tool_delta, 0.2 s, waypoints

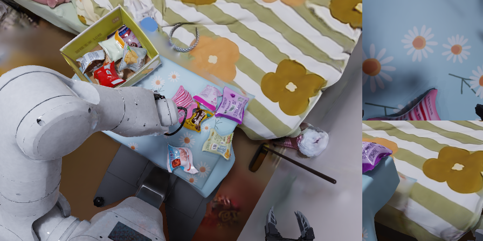R 338 794 -266, 9 58 81, 99 1 -12, 79. L -91 877 78, -11 98 14, -22 -16 96, 78. Camera 1039, 0 100 5, 100 0 0

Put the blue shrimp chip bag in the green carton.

L479376498494503514501
